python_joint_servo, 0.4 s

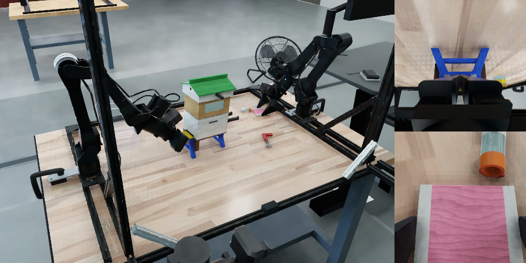R joints -81 65 9 -15 -32 -58, 149 -350 12, 20 58 -79, 95 -31 1, 69. L joints 0 86 23 24 -5 -4, 12 116 64, 8 -77 -64, 99 10 0, 0. Camera -937 524 731, 76 -38 -52, -44 -90 0
right.servo_j([-1.412, 1.127, 0.153, -0.255, -0.551, -1.005])
right.gripper.move(0.069)
left.servo_j([-0.005, 1.508, 0.396, 0.417, -0.084, -0.074])
left.gripper.move(0.000)

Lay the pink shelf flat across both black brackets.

right.servo_j([-1.395, 1.022, 0.207, -0.411, -0.547, -0.990])
right.gripper.move(0.058)
